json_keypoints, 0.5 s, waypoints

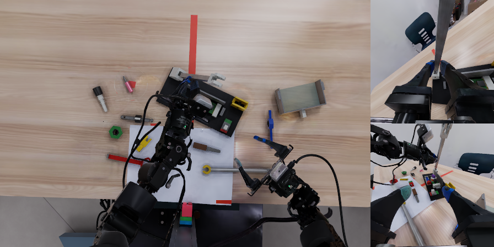R 240 -139 108, 63 77 -3, 77 -63 -2, 69. L 411 11 122, 93 -21 -30, -34 -81 -48, 12. Camera 222 20 1209, 7 0 -100, 4 -100 0
{"right": {"points": [164.2, -231.8, 111.3, 205.7, -110.7, 108.7, 274.6, -167.1, 106.7]}, "left": {"points": [299.0, 36.3, 157.7, 405.1, -2.2, 113.8, 416.0, 23.6, 129.4]}}

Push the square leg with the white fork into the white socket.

{"right": {"points": [164.1, -232.9, 111.8, 205.9, -111.8, 108.5, 275.1, -169.0, 107.4]}, "left": {"points": [303.0, 35.6, 150.9, 411.5, 2.0, 111.0, 418.2, 18.0, 120.9]}}
